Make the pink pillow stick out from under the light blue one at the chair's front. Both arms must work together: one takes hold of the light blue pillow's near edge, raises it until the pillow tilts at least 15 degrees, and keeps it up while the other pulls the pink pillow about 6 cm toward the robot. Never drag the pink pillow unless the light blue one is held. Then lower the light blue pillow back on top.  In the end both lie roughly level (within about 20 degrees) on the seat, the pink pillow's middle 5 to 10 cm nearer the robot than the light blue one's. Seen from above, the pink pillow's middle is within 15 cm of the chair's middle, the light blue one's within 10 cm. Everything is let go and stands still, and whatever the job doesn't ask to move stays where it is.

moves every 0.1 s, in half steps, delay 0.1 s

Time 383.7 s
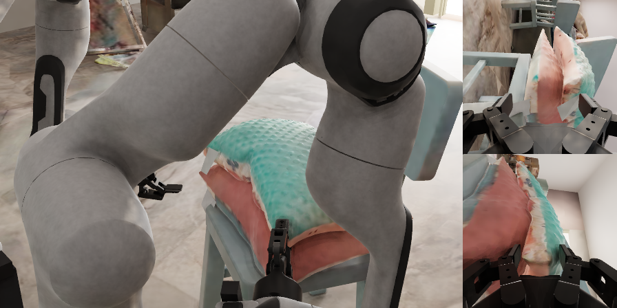C526 R520649469515480597488402482047e526544412 L471667563599497487497400501085e408552548

R498500501500500500460
R498500501500500500460
R498486501499500503460
R500474500498500504490
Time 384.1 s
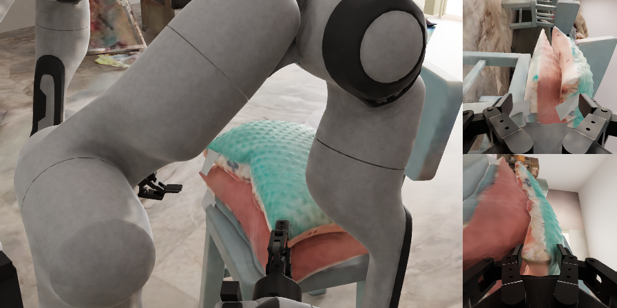C526 R520648470515480597489402482043e525541411 L471667563599497487497400501085e408552548

R500454500494500513490
R500442500492500521490
R500436500490500525490
R498436501488500526490
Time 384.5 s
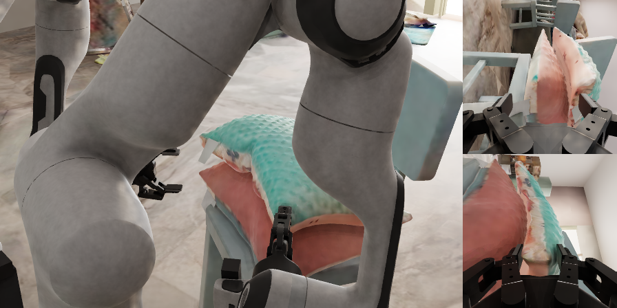C526 R520639469517488598502401487043e515528407 L471667563599497487497400501085e408552548

R501444502490500525490
R499448503490500525490
R499462503494500520490
R501472502493500516490
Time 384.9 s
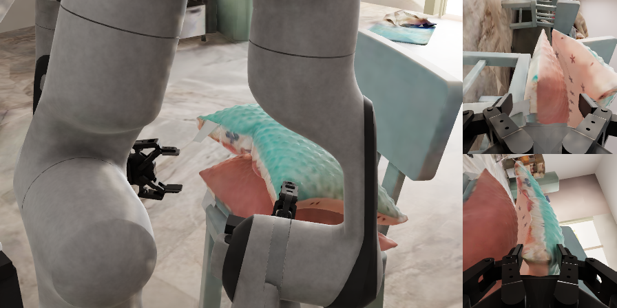C526 R521630469518497598518402494043e499513401 L471667563599497487497400501085e408552548

R499486503498500508490
R498496501
hold
hold
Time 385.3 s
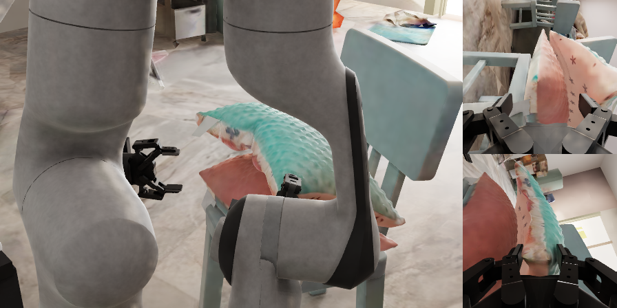C526 R521628469518501598524403497043e491508398 L471667563599497487497400501085e408552548

R501496502
R501496502
hold
hold
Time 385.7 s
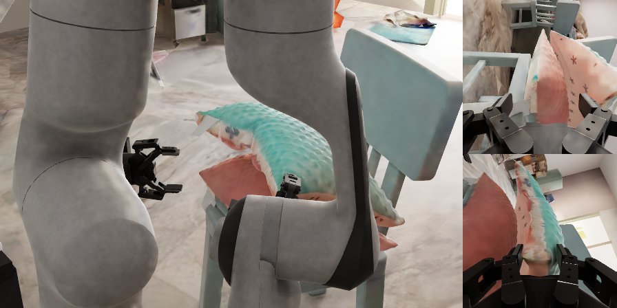C526 R521627469518501598524403496043e491509398 L471667563599497487497400501085e408552548

L528506504500500500485
L555512506500500500485
L575512503500500500488
L571508496
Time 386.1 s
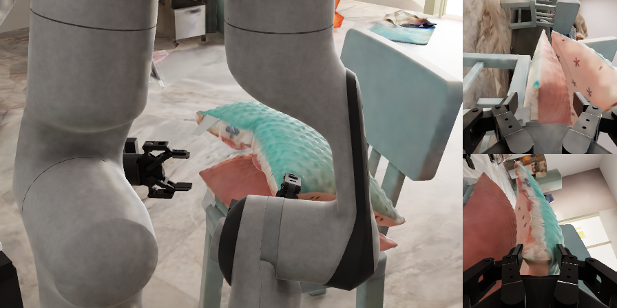C526 R521627470518500598523403496043e492509398 L478668563599496487496400501071e409553548

L550502497
L539500499
L528500499
L521502499
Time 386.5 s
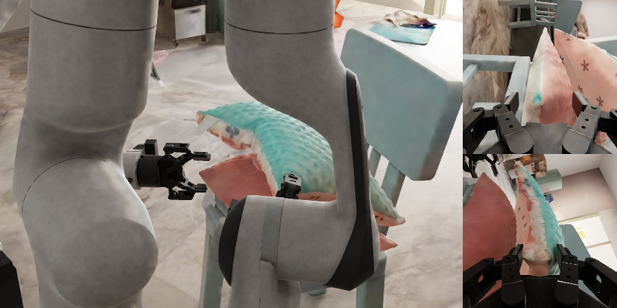C526 R521627470518500598523403496043e492509398 L488669562599496487496400501069e413554546

L507500500500498500460
L501500502500498500460
L500498500500498500460
L502498499500500500460
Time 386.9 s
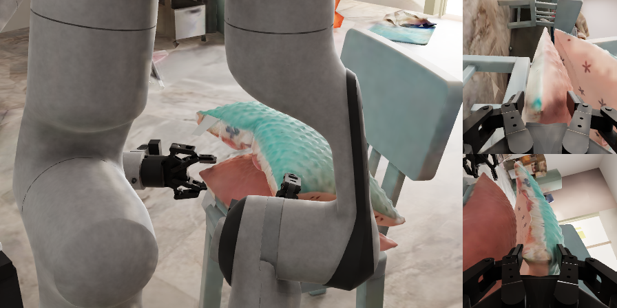C526 R521627470518500598523403496043e492509398 L490669562599496487496400501046e414555546

L502496499500500500460
L502494499500500500460
L494494494500500500460
L486494490500500500460
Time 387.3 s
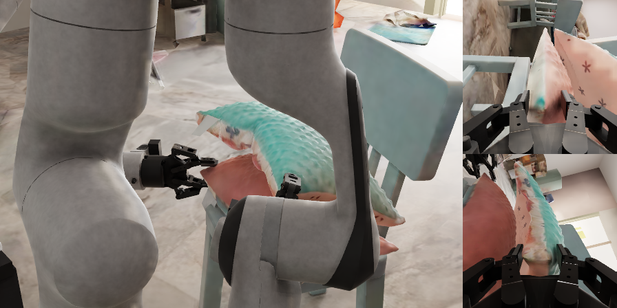C526 R521627470518500598523403496043e492509398 L490669562599496487496400500040e414554546

L470496481
L463496478
L471496483
L480494487
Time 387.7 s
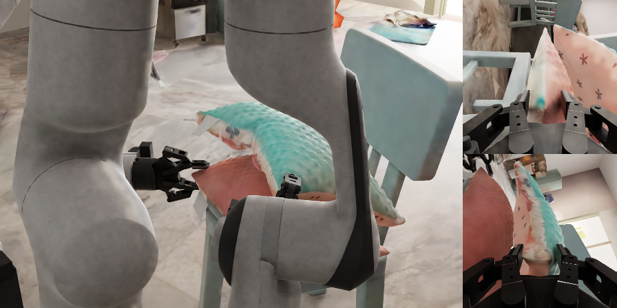C526 R521627470518500598523403496043e492509398 L483669559599496488496400501040e412554546

L483494487
L480494487
L481496488
L488496491
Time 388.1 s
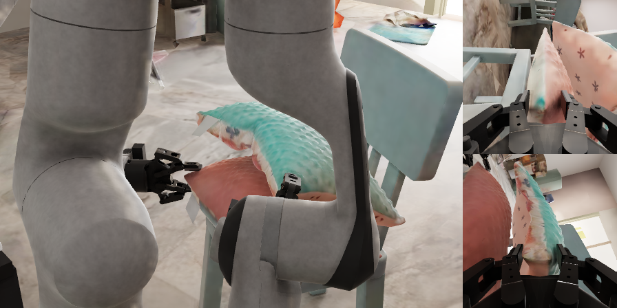C526 R521627470518500598523403496043e492509398 L481669557599496487496400500040e411553547

L493494493
L491494494
L489494493
L486496492
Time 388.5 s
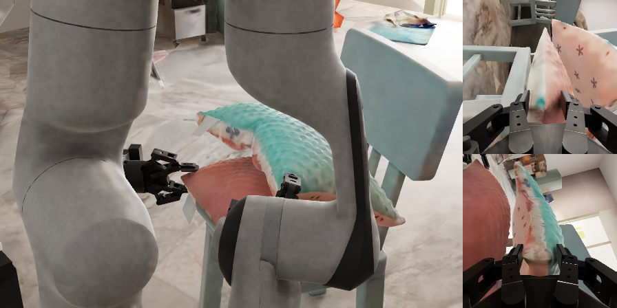C526 R521627470518500598523403496043e492509398 L479669555599496487496400500040e411553547

L491496494
L496496498
L500496500
L502496499
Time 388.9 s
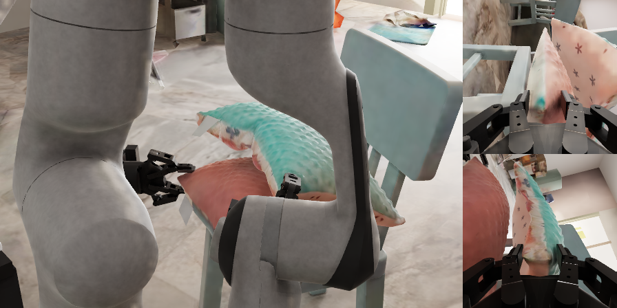C526 R521627470518500598523403496043e493509399 L477668555599496487496400500040e410552547

L502496499
L500496500
L500496500
L502496499
L501496497
L499496498
L499496498
L499496498
L500496500
R497512499501500494490 L500500500500500500540
R494526499504500491490 L502504499498500501540
R491546496506500487490 L502504499498500501540
R491554496507500481490 L500502500500500500537
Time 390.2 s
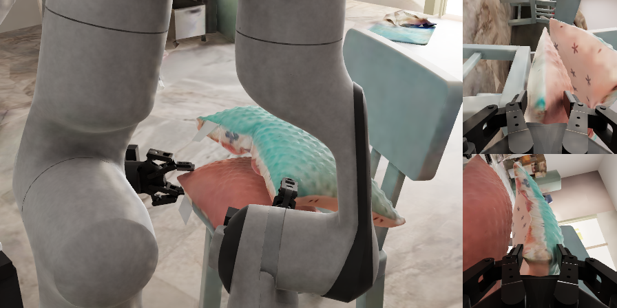C526 R520631469518498598519402495043e498513401 L477668555599496487496400501052e410552547

R492554495507500481490 L500502500500500500528
R491550496507500484490 L500502500500500500519
R493540497505500485490 L492500505501500502510
R493536497504500488490 L481498512
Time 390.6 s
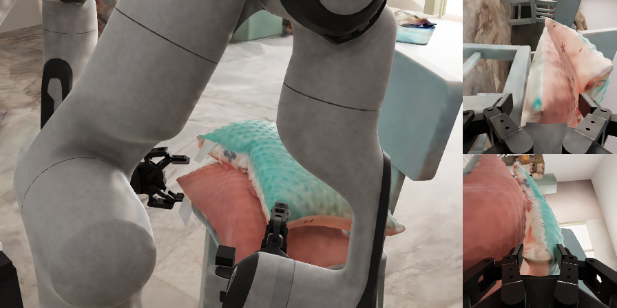C526 R518641469518491598506401489043e515527408 L477669555599496487496400501085e410552547

R493528497500498493490 L464496522
R493522497500498496490 L456494527
R496510498496498498520 L449494532
R497504499497500499520 L448492534
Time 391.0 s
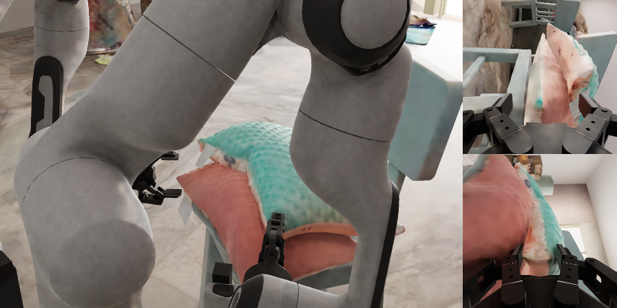C526 R518645468518487598501401487043e521535410 L470668559599497488497400500085e406552548

R497500499497500499520 L459494528
R497496499497500499513 L466494521
R497498499 L486498508
R497500499
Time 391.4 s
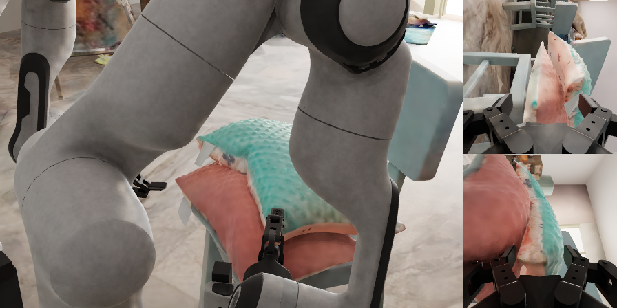C526 R517644468517487598500401487063e521534409 L461667564599496487496400500085e402552550

R500500488
R500502477
R500504458e513500468
R498502447e516504462
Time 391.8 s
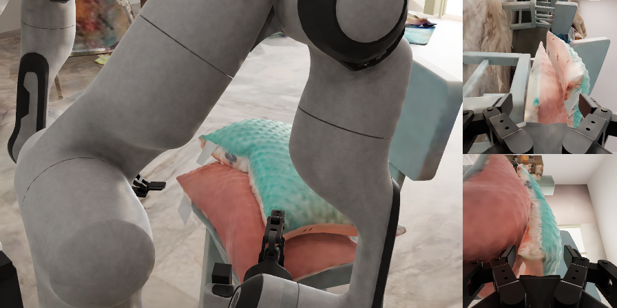C526 R517643465517488598500401488063e521534407 L461667564599496487496400501085e402552550

R498504463
R498504471498498501522
R494502478500498500522
R497502469498498501519
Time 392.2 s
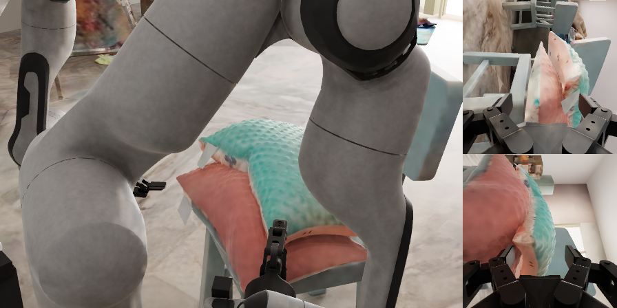C526 R518643458517488598501401487070e523534403 L462667565599497487497400501085e402552550

R500504469498500501510
R497502483
R497502488
R497502488
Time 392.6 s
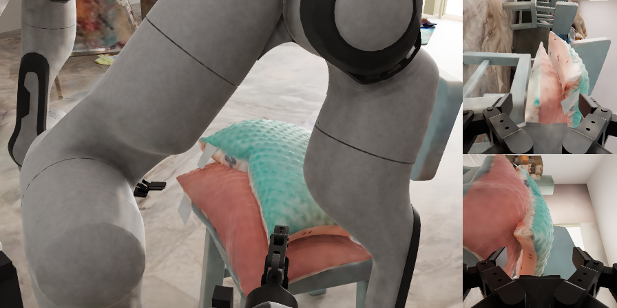C526 R518644453517488598501401488085e524534401 L462667565599497487497400501085e402552550

R498504482
R497504483
R498504485
R499502491
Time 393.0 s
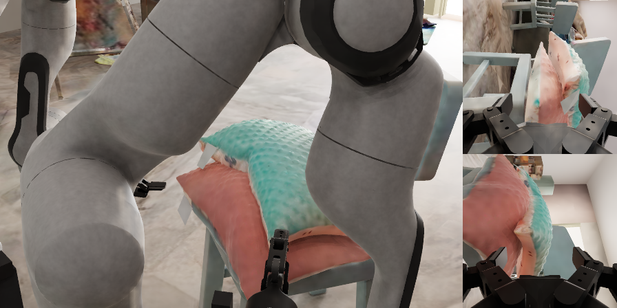C526 R518644450517488598501401488085e524535399 L462667565599497487497400501085e402552550

R498502497
R497504499
R498504501
R498504501
R498504501
R498504501
R497504499
R497504499
hold
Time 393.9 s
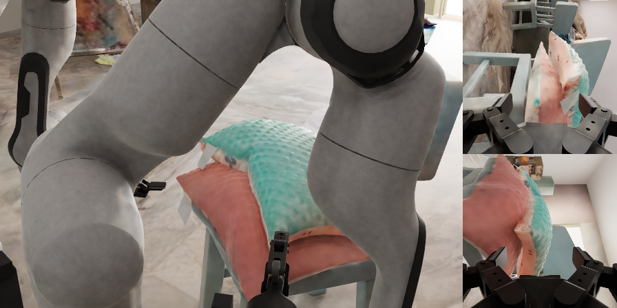C526 R517644450517488598501401488085e524535399 L462667565599497487497400501085e402552550

hold
hold
hold
hold
